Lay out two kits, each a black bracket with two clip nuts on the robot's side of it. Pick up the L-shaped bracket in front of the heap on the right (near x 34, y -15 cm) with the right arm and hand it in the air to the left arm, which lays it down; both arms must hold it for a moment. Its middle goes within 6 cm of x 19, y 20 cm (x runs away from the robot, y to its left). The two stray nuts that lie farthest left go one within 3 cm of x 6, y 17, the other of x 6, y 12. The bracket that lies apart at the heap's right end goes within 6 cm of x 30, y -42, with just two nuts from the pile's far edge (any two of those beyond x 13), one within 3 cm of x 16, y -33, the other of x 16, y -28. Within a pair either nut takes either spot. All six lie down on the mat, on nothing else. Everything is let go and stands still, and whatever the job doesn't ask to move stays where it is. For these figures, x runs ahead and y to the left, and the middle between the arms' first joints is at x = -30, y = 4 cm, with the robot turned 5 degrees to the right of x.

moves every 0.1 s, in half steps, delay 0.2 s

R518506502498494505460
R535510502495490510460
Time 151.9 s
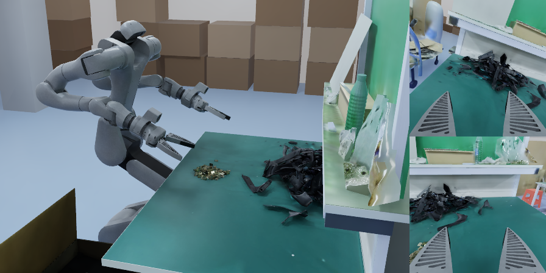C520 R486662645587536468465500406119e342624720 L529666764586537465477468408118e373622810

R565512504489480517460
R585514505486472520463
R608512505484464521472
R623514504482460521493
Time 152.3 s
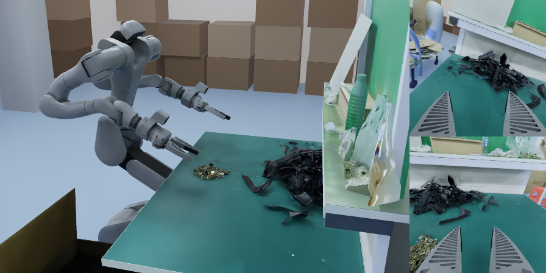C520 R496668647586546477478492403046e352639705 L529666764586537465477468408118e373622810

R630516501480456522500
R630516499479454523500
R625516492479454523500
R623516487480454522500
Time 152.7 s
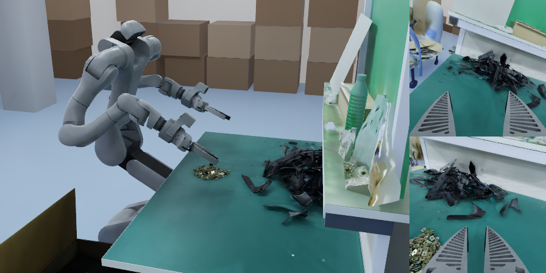C520 R519675651581559498511481402037e381656669 L529666764586537465477468408118e373622810

R616514480480456522500
R613508477482456520500
R604500475484460521500
R600494470486464520500e638396428
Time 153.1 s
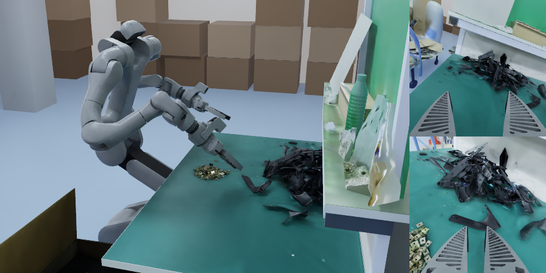C520 R540684655565574517548478415038e409646640 L529666764586537465477468408118e373622810

R600484470486464520500
R598480472489464521500
R593472481492468518500
R581474494495472517500
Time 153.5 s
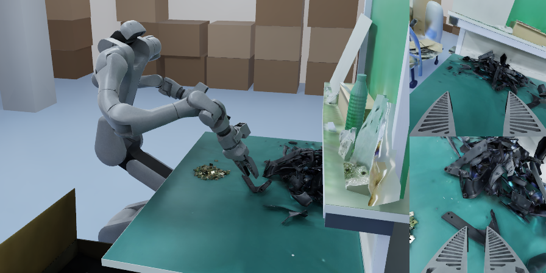C520 R553691653541587527573486434038e435629631 L529666764586537465477468408118e373622810

R560482501498478511500
R546484504500484506500
R525490504500492504500e540464517
R514492503e515476501
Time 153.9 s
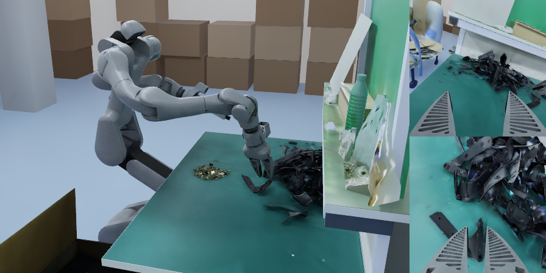C520 R564690652527591531584493446038e455618636 L529666764586537465477468408118e373622810

R512486498
R506492500
R503496501
R503496501
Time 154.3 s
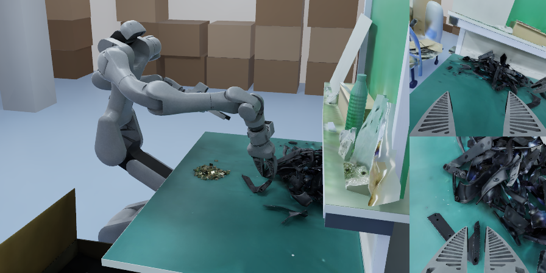C520 R565690653526592530585493447038e459615638 L529666764586537465477468408118e373622810

hold
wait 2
R507516508502498499500
R511530513502496499500
R507530514
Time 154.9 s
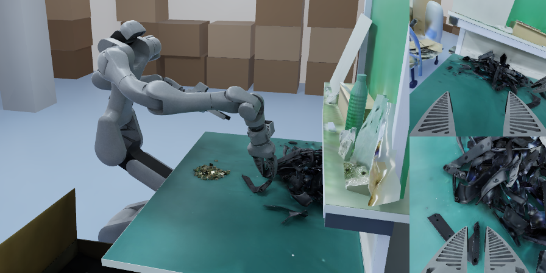C520 R566689653527591531585493447038e459615638 L529666764586537465477468408118e373622810

R502528512
R503528508e500498500
R500528506e501494497
R508508499
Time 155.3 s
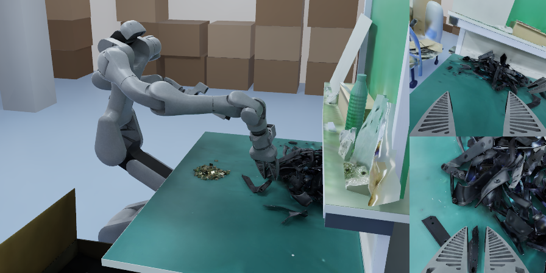C520 R567697656526591532586494449038e461616641 L529666764586537465477468408118e373622810

R507506502
R503510503
R501512504
R501514504
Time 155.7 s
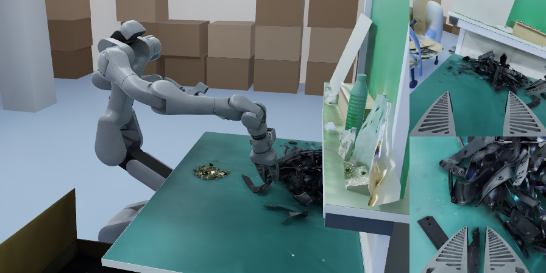C520 R569698656526591532586493449038e462615641 L529666764586537465477468408118e373622810

R500516504
R499512503e498496494
R496508501e497494492
R504494494
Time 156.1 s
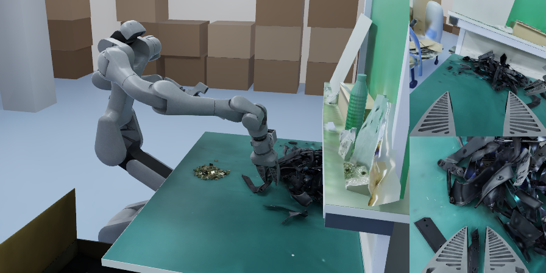C520 R568701657526591532586494449038e462615642 L529666764586537465477468408118e373622810

R502496495
hold
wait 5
R499500498497500499463
R500500500497500499463
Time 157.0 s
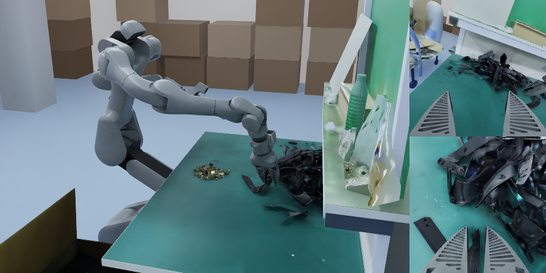C520 R569700657526591532586493449038e462615642 L529666764586537465477468408118e373622810

R498502501500500500482
R497504499500500500488
R499502503500500500488
R499502503500500500488
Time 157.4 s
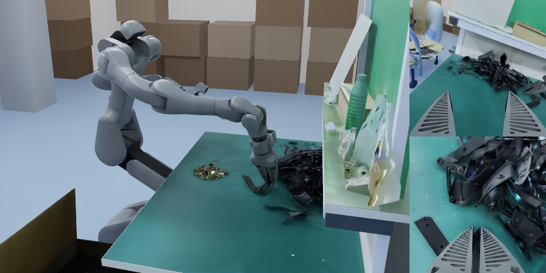C520 R569700656527591531585493449013e462615641 L529666764586537465477468408118e373622810

hold
hold
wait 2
R498496501 L502502489505506502460
R496490501 L506502476511512502460
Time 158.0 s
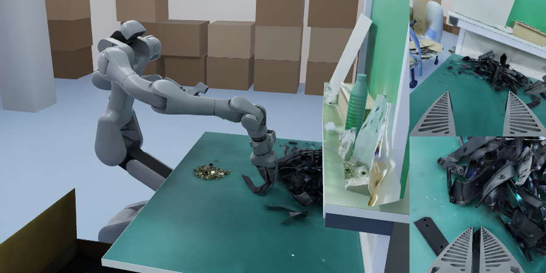C520 R569700657527591531586492449013e461615641 L529666764586537465477468408118e374623812

R496484501 L514500457522526502460e573568571
R496478501 L520500439527536503480e618598584
R492466503 L523494419530546500488
R491458503 L526494416531548497500
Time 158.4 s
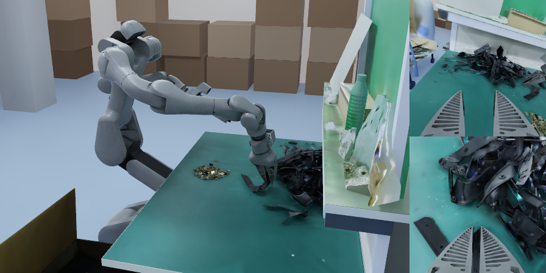C520 R568698657527591531585493449013e460614639 L531668757578546458464478409055e388633820

R490450508 L528492419528548496500
R488444513502502499490e486466469 L531490427526548495500
R486442526504506499490e484468468 L528494438522544496500
R491442527503510497490 L529498451525540497500e703420604
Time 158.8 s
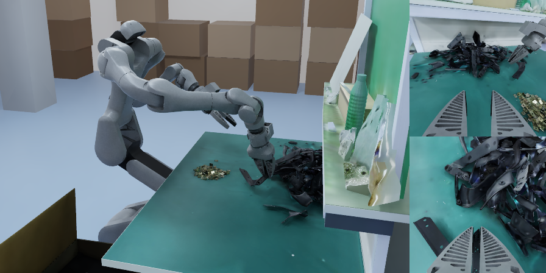C520 R565691659526591532585494448013e458611635 L534669740561554443435494424054e423646833

R489454545506514498490 L528502454525540499500e703402583
R487464556506516498490 L534500453527544499500e702386557
R484478566508516499490 L543494461526544497500
R483486570508516499490 L535490457523546500500
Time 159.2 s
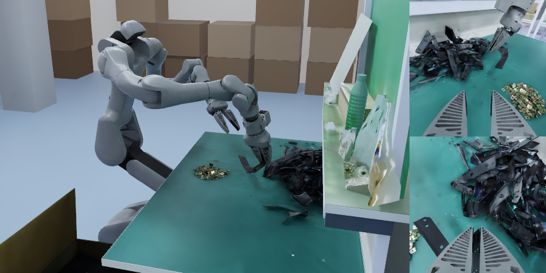C520 R563680667532589532580493440013e455609631 L535671728543564436416501446054e457635845

R484496561508516499490 L537486463520540501500
R483500557508514499490 L547480470517534500500e615366483
R485506546507510502490 L544476469514534503500e606378465
R485508542505506502490 L552468472514534503500
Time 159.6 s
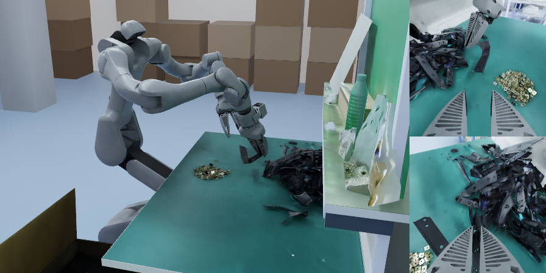C520 R562677678538587533572495431013e454613632 L535674719517575436403501475054e487613844

R491504533504506500490 L551462466511532502500
R491504529 L540460458508532505500
R494506524503502501490e499500498 L529466464504524505500
R497502520504502500490e500494496 L528468471501516502500
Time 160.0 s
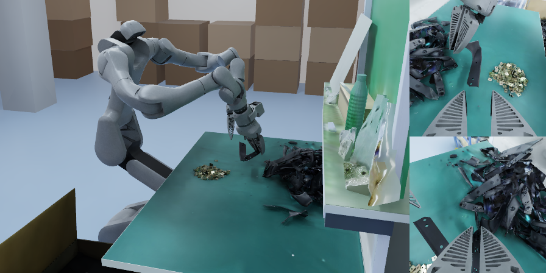C520 R561677683539586533569497427013e454617634 L539675715498582442400495496054e503599836

R504492505 L513484484498510501500
R504492500 L509488490
R503492503 L503496497
R504492505
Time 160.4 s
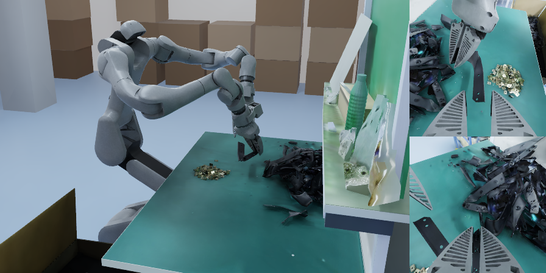C520 R559679686539586534568499426013e454617634 L542671711490582444401493507054e510594828

R504494505
R503494503
R501496502
hold
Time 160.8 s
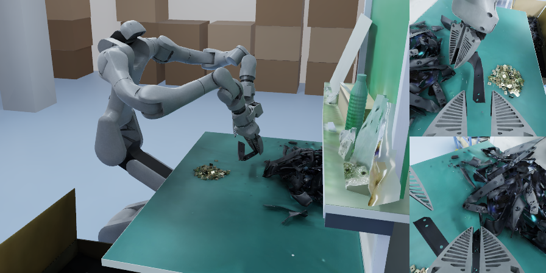C520 R560678686539586534568498427013e454617634 L542670711490582444401493507054e510594828

hold
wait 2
L497516491
L494530479
L490540474503498501500
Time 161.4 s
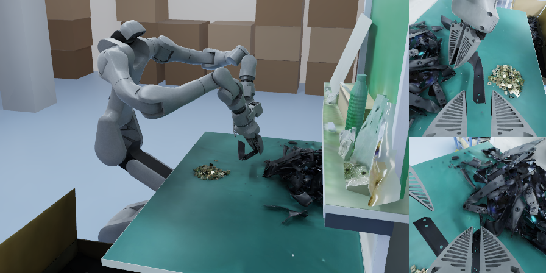C520 R560678686539585534568498427013e454617634 L543671710490582444400493507054e510595827

L489542470
L490536478
L493528486
L498516494
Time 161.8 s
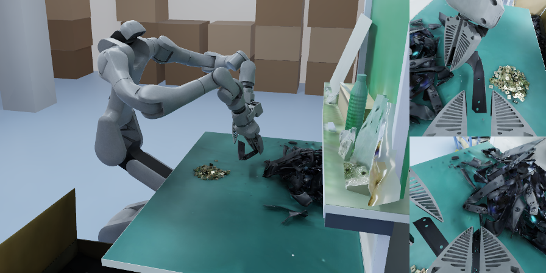C520 R560678686539585534568498427013e454617634 L541677705491582444400493507054e512598824

L498508501e503494497
L501504502e502492499
L504496500
hold
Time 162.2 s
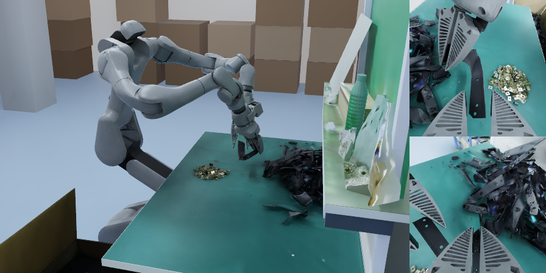C520 R560678686539585534568498427013e454617634 L540680704490583445400493507054e512599822

hold
hold
hold
L501500502501500502460
L501500502500500500460
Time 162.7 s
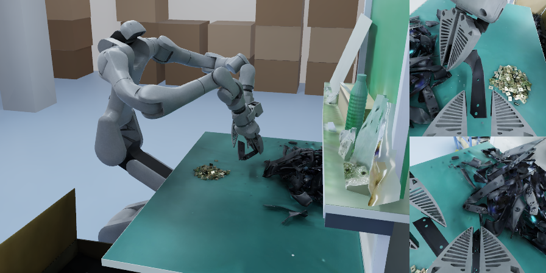C520 R560678686539585534568498427013e454617634 L541680704490583444400493506054e512599822

L498500501500500500478
L498500501500500500487
L498500501500500500487
L498500501500500500487
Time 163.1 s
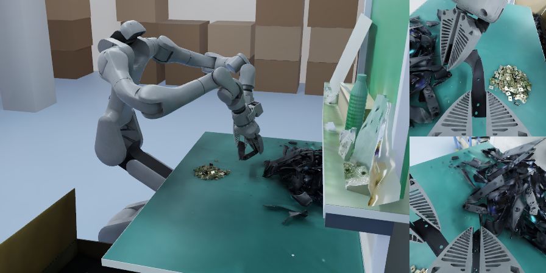C520 R560678686539585534568498427013e454617634 L541680704490583444400493506028e512598823

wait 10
R500502500500500500530
R500502500500500500530
R502500499500500500525
R502500499500500500505
hold
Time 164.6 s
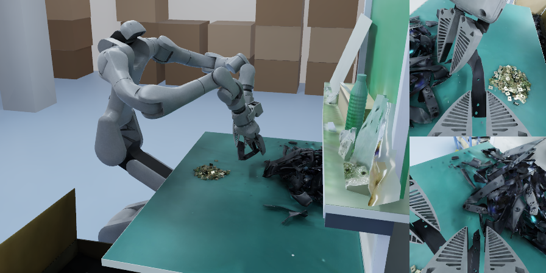C520 R560678686539585534568498427040e454617634 L540680704490583444400493506028e512599823

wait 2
R496492495 L503502509
R491484488 L505504519
R484472469500504500500 L508506540496500500490
R480464456501508502500 L511508558492500501490
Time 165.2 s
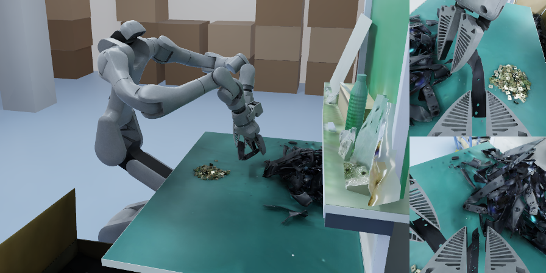C520 R559677686539585534568498427041e453616633 L541680706490583445400492506028e510598826

R484478416504524505500e469484467 L517518598492500501490
R491490388510540505500e463496469 L520524625490500502490
R504508360513554506500 L522528641488500502490
R501534359516558509500 L522530647488498502490
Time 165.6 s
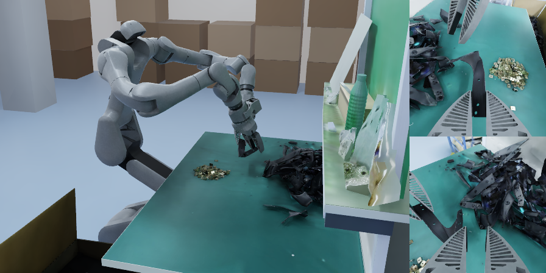C520 R557671676542584533560502420042e450615629 L543682719490579440401493507028e504596835

R499552364521560511500 L521536639490498502490
R503554364524562508500 L520542629492498501490e457496529
R505554364528564507500 L514554591494498500490e477520513
R504560373530562506500e481528507 L497578561
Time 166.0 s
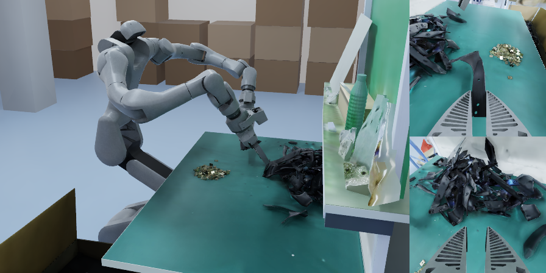C520 R562673643554581522517516403042e444620628 L549686748490573432401493508028e493591846

R507562376533562503500e479520501 L493560526
R514550358532566499500 L497540510
R508548378529558498500 L499526503
R508548405529548498500 L498518501
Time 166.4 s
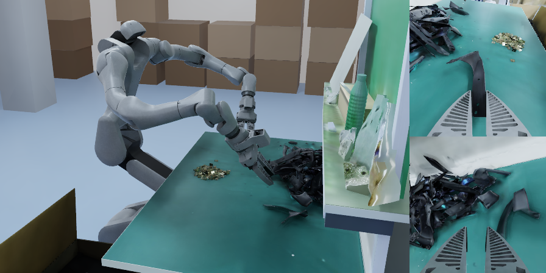C520 R564682615562577514474537411042e442624630 L549698756490573432401492507028e491594847

R506536434523534498500 L497510499
R503522456515522499500 L497506499e497516499
R504506482506510498500e494498496 Le497514499
R502500495e492498495 L490510502
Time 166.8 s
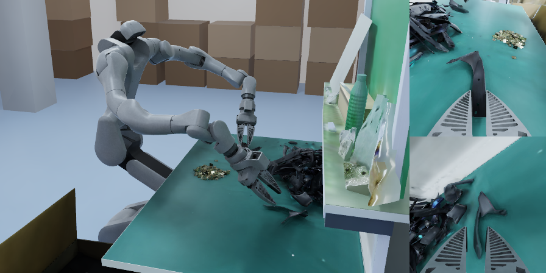C520 R565689600566575510453550427042e443626632 L550699756490572432400493507028e491596847

R499498492 L494506502
hold
hold
hold
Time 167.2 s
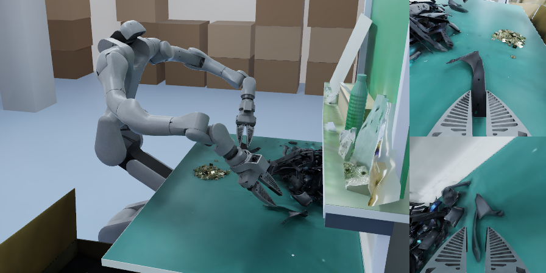C520 R566690600566574509453551428042e442626631 L549700756489572432401492507028e490597847

hold
hold
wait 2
L500500500498502501518
L500500500498502501518
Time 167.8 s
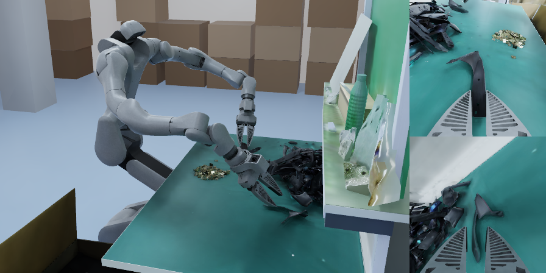C520 R566689600566574509453551428042e442626631 L549700756489572432401492507028e490597847

L501500497500500500514
hold
hold
hold
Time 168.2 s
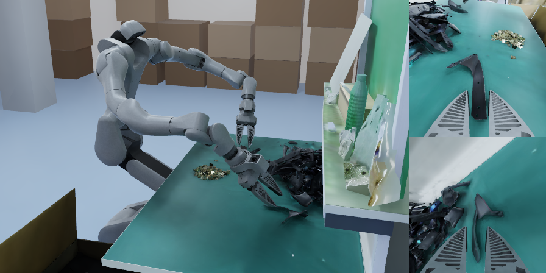C520 R566689600566574509453551428042e442626631 L549700756489572432401492508043e491597847

hold
L501496502
L499490503
L500474504
L500462504
L490454495509502497500
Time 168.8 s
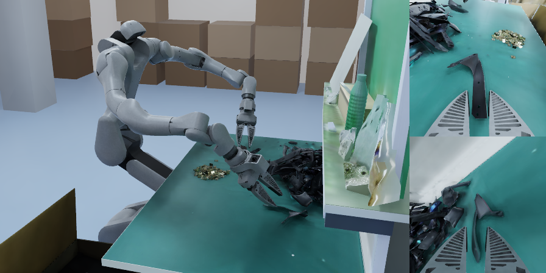C520 R566689600566574509453551428042e442626631 L549698757489572432401492508043e490595847

L475450484519502495500
L462460465531504491500
L452478456538506488500e507508495
L448486445541506489500e533546475
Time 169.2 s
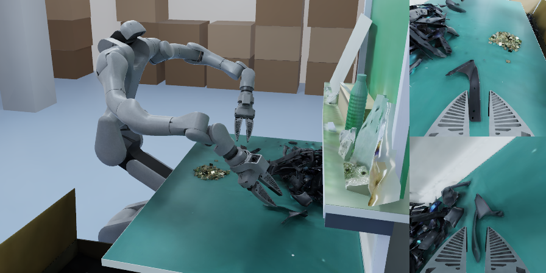C520 R566689600566574509453551428042e442626631 L545691754490581442401494508043e490591847

L432502436540506494500
L445492433531506493500
L464478432524506489500
L474482448518506491500
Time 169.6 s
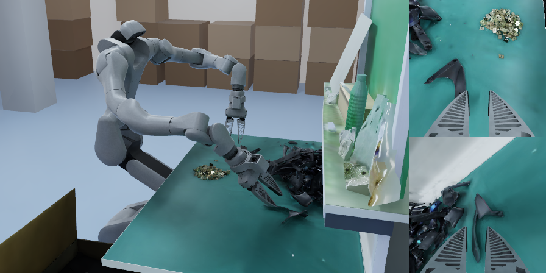C520 R566689600566574509453551428042e442626631 L535692748493594467401496510043e497596842

L481480454514506493500e563434434
L488488466513504495500e561372435
L503480473514500491500e555356429
L507474472515500488500e550362411
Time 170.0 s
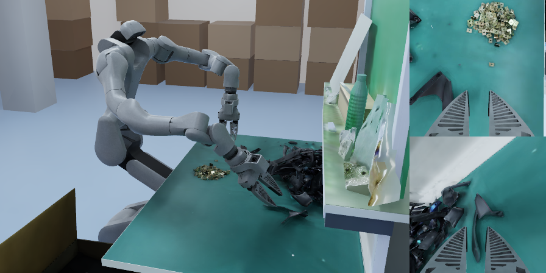C520 R566689600566574509453551428042e442626631 L525694739493598480401496515043e510591827

L501476468517502487500e544378394
L494480455519504487500e539394368
L485484442519506487500e529416353
L474496435514508491500e519454365
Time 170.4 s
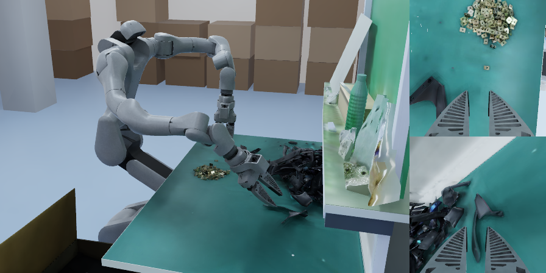C520 R566689600566574509453551428042e442626631 L522694736495599490401497514043e518575814

L463508435509510495500
L461514453506508498500
L466514470503506501500
L481508488e497482474
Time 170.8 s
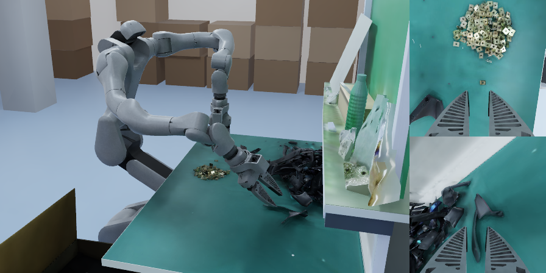C520 R566689600566574509453551428042e442626631 L516694724501600499402501519043e521566791

L490504495e494480485
L499494492
L496496495
L494500496
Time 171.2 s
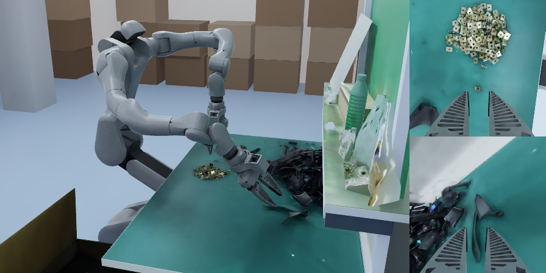C520 R566689600566574509453551428042e442626631 L514695723501600499402501520043e521565786

L495500498
L495500498
hold
hold
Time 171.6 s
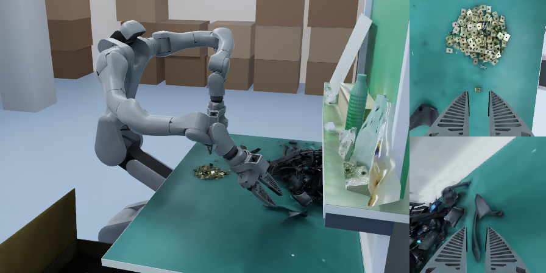C520 R566689600566574509453551428042e442626631 L514695723500600499402500520043e521564786

hold
hold
L500504500500500500486
L502510499499500498486
L503514501499500498492e494480485
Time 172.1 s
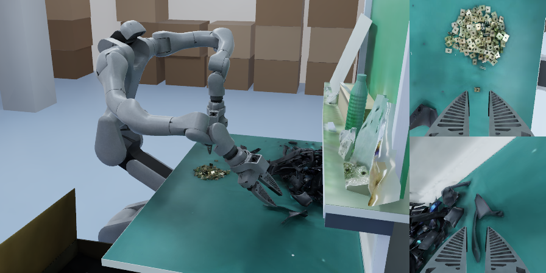C520 R566689600566574509453551428042e442626631 L514695723500600499402500520040e521564785

L499516503e492472479
L505504492
L506506493
L504510500
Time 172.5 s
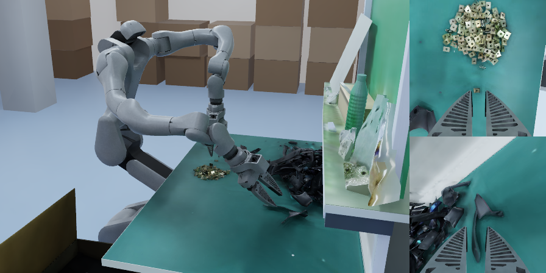C520 R566689600566574509453551428042e442626631 L514698723501600499402501520028e520562783

L503514503e492476477
L503514503e488470473
L511502490
L506504493
